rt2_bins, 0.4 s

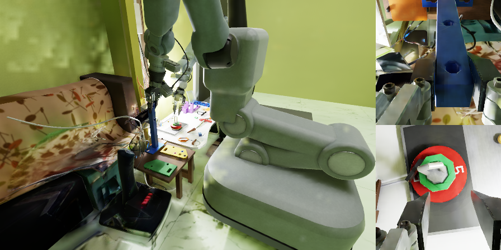R 365 -96 98, -2 37 -93, 99 -15 -8, 37. L 283 230 255, 26 1 -97, -2 100 0, 24. Camera -223 800 567, 44 -77 -46, -87 -49 -1

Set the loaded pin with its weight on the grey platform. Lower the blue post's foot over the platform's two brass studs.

0 148 113 129 161 153 90 32 128 128 128 128 128 128 255
